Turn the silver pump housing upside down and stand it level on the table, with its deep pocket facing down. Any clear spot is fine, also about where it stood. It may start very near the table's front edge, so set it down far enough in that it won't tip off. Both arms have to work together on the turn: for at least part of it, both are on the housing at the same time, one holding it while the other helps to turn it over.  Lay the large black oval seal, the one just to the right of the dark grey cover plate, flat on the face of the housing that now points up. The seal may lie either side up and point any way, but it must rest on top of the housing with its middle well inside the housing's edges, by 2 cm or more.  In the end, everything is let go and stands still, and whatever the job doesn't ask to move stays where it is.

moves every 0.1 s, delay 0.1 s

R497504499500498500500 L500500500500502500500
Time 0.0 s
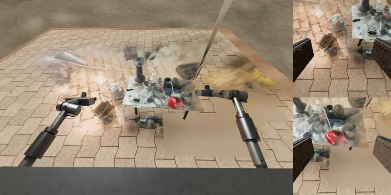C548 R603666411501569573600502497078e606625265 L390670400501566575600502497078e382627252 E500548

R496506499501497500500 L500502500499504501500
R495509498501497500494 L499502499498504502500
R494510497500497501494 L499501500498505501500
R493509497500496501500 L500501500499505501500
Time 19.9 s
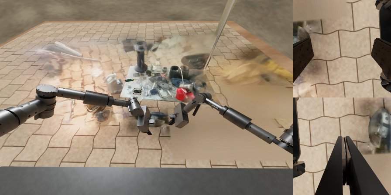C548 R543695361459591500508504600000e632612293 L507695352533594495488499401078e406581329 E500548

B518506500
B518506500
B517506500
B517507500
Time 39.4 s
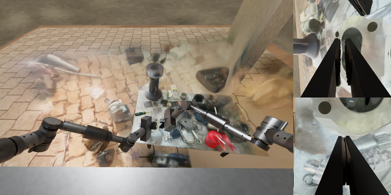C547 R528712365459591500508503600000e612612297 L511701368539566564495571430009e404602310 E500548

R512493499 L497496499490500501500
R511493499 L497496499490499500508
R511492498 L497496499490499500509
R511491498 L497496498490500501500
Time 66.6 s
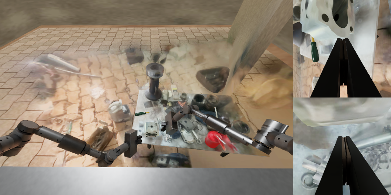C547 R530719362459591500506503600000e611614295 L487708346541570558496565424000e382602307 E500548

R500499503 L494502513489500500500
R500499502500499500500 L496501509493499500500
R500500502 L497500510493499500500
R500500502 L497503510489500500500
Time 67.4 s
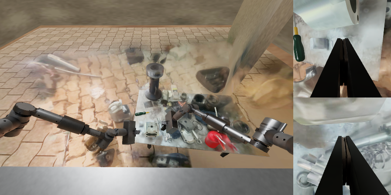C547 R531719364460591499505503600000e610613296 L483712353540584536497540409000e382589320 E500548

R499500502 L501504513489500500500
L502501510494500500500
R499500501 L502501508494500500500
R499500501500499500500 L503503508492500500500
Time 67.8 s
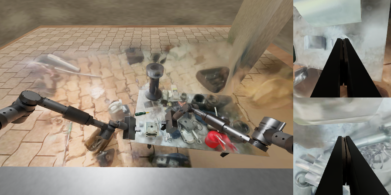C547 R530719364460592499505503600000e609613297 L483714357540588525498528404000e390581327 E500548

R499500501 L502503510493500500500
L505501509494501500500
R499500501 L503501508494501500500
L504501507494500500500
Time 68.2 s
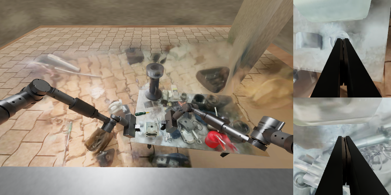C547 R530719365460592499504503600000e608613297 L484715360540590515498517402000e403572332 E500548

R498499500 L505501506495500500500
L505500505496501500500
R499500500 L504501505496500500500
R499501500500499500500 L504501504497500500500
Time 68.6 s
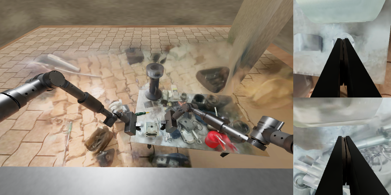C547 R529719365460591498504503600000e608612298 L485716363540591508499510400000e418566334 E500548

L502501503497501501500
L503501503496501500500
R499500500 L503501504497501500500
L501501502
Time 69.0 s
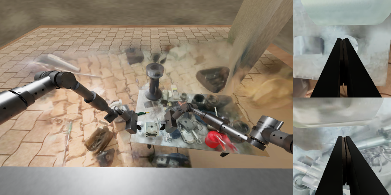C547 R529719365460591498503503600000e607612298 L486717364540592504499504400000e428565332 E500548

L503501501498500500500
L503501501497500500500
R499500500 L503502501497501500500
R498500500 L503502502496500500500
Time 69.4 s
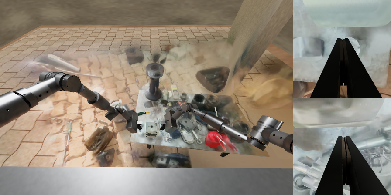C547 R529719365460591498503503600000e607612298 L487717365540592500498501400000e432567330 E500548

L503502501496500500500
L503501501
L501501500
L502500500499500500500
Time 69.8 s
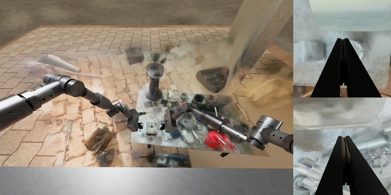C547 R529719365460591498503504600000e607612298 L489717366540591497498498400000e435569328 E500548

hold
hold
hold
hold
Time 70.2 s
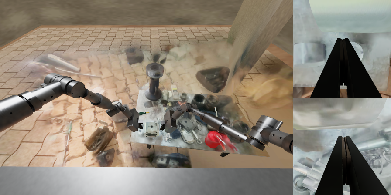C547 R529719365460591498503504600000e607612298 L489717366540591496498497400000e435570327 E500548

R498500500 L501500500
R498500500 L501500499
R496499500 L504499499
R494499501 L506499499
R492498501 L507498498
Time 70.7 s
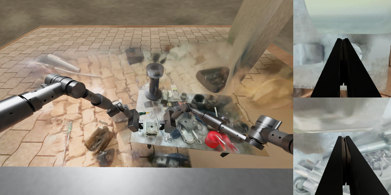C547 R527719365459591498503504600000e606612298 L490718365540591496498496400000e436570327 E500548

R492497500 L508497499
R493496500 L508496500
R493496500 L508496500
R493496500 L507496500
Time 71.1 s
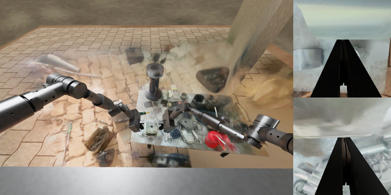C547 R526719365461592498503504600000e605612299 L491717365539592496498497400000e437569327 E500548

R493496500 L506496500
R494494500 L505494501
R495492500 L504492500
R496490500503499501500 L504490500502500499500
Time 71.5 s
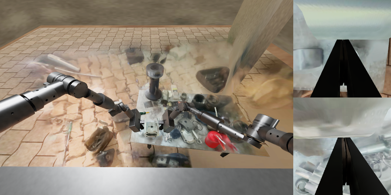C547 R526718365462593498503504600000e606612299 L491716365538592496498497400000e437567327 E500548

R496489500505500501500 L504489501504500499500
R496489499508501501500 L505489501508500499500
R497489499511501501500 L505489500511501499500
R498491498512500501500 L504490499511500499500
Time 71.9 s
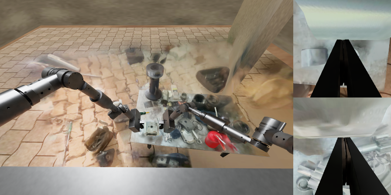C547 R526714364463593509504492600000e612614295 L491713365538592507496509400000e429564331 E500548

R497491498513500501500 L504491499512500498500
R496491498514501501500 L503493499512500498500
R496491498514501501500 L502494498512499498500
R496492497513500500500 L500497496512499498500
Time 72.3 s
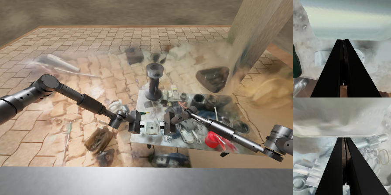C547 R527712364464589527505473596000e620616287 L492710366539589525495529405000e404575331 E500548

R495493497514500500500 L502497494512500498500
R495494498514500501500 L503498495512500498500
R496494497513500501500 L503498495512501498500
R495495497513500501500 L503499495512501498500
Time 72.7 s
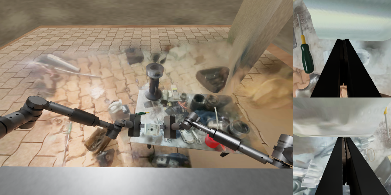C547 R527710363466583545504454589000e623619277 L492709365541581541494548412000e391590320 E500548

R495496497514500501500 L504499496512501498500
R495497497514501501500 L504500495512501499500
R495498497514501500500 L504499495513501499500
R495498497511500500500 L504501494510501498500
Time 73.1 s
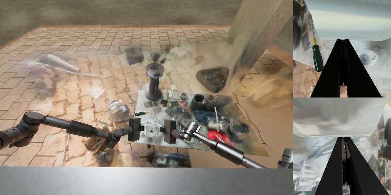C547 R527710363468572561504437577000e621623265 L492708365542571556494564423000e387600311 E500548

R494499496509500501500 L504502495508501498500
R494501496506500501500 L504503495505501499500
R494502495503499501500 L503504494
R495502497 L503504496
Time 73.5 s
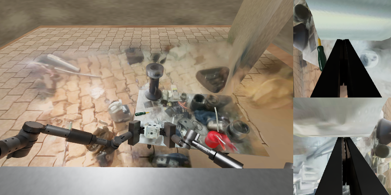C547 R527711361468567567504430571000e617625257 L492710363543566561494570429000e387605305 E500548

R497502498 L502504497
R498502498 L501504497
R498503498 L500504498
R500503499 L498504499
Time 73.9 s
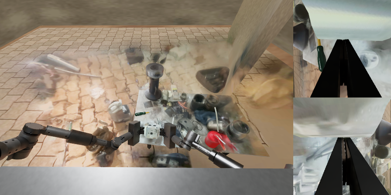C547 R527712361467566568504429571000e616625256 L492711364544565562494570429000e388606304 E500548

R501502499 L498504498
R501501499 L499502499
R502501500 L498501499
R504501500 L496500500
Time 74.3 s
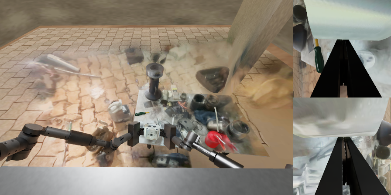C547 R527713360466565567505429571000e617625256 L492713362545566561494570429000e387606303 E500548

R505500501 L496501501
R504500501 L497501501
R504500500 L496500501
R504499500 L496499500
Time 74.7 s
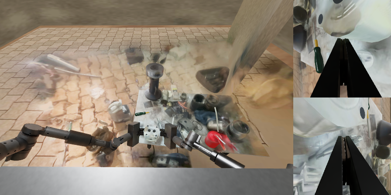C547 R528713361465565568505429570000e618624256 L491712362546565560494570429000e386606303 E500548

R504499500 L496499500
R504499500 L496499501
R504499500 L496499501
R504500500 L497499500
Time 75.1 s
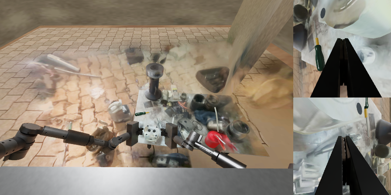C547 R530712361465565568505429570000e620624256 L490712363546565560494570429000e385605304 E500548

R503500500 L498500500
R503499500 L497499500
R504498500 L496499500
R505499499 L496499500
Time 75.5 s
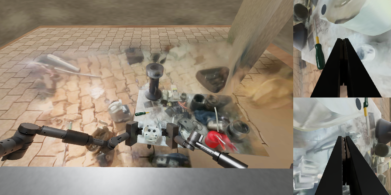C547 R531712361465565568505429570000e621624256 L488712363546565560494570429000e383605304 E500548

R504499499 L497498500
R502499500
hold
hold
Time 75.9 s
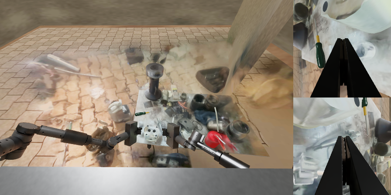C547 R532711361465565568505429570000e622623256 L488711363546565560494570429000e382604304 E500548

hold
R503496499498501500500 L498497500
R505491498496503500500 L496493499499500499500
R507489499496504499514 L494491498497500498500
R508489499496504498509 L493490499497500499500
R508488499496503499500 L493490499497500499500
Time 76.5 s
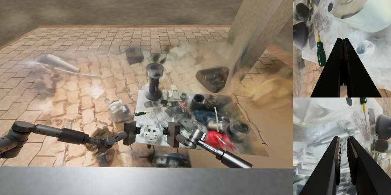C547 R534707360469569565508433574010e624623257 L485708362547567558495568427000e378602305 E500548

R507488499496503499500 L493490499
R507490500496504499500 L494491499498500500500
R508491500496504499506 L495491498497500499500
R510491500495504499506 L495489498497500499500
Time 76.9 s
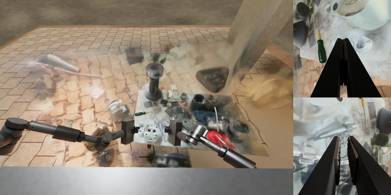C547 R537703360474574562511438578012e626622257 L483704361548568555496565424000e373599307 E500548

R511491501495504499500 L494489497497500499500
R511491502495504498500 L494489497497500499500
R511492501495504498500 L494490497497500499500
R509492501496503499500 L496491497
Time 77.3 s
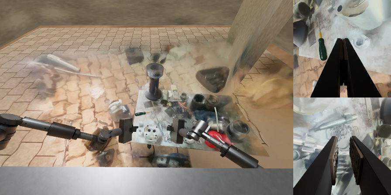C547 R542700359479579558514444582014e627622259 L481699359549570552497561421000e369595309 E500548

R511495502496503499508 L497491496498500499500
R513496504496504499508 L497491495497500499500
R513496504496504499500 L497490495497500499500
R513497504495504499500 L497490494497500499500
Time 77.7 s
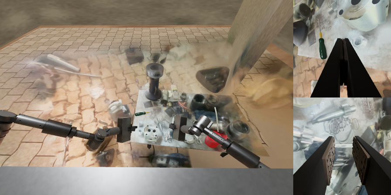C547 R547698360483583554518449584022e628621261 L479695357550571549498558419000e365592310 E500548

R513497504495504499500 L497490494497499499500
R513496504496504499500 L497491494497500499500
R509497503497502499500 L498494496
R509498503497502499507 L499493496499500500500
